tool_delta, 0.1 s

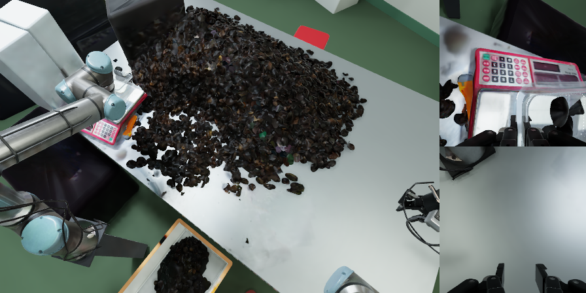R 622 779 142, 0 100 0, -69 0 73, 42. L -503 833 623, -35 93 13, -87 -38 32, 9. Camera 1018, 0 89 45, 100 0 0

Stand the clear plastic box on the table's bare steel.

R500500500500500500459 L510476490500498504491
